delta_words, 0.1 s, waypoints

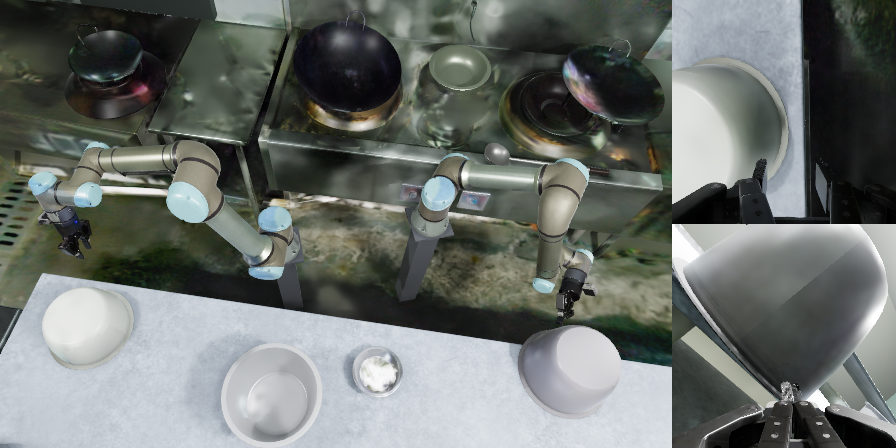R 816 1660 570, -51 -4 -86, -53 -77 36, 0. L -874 1457 750, 3 96 -26, 20 25 95, 43. Camera 1676, 0 86 51, 100 0 0

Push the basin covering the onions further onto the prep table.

R up 19 near 4 tipaway 10 cw 1 tipright 8 close 1 L left 1 away 1 tipaway 0
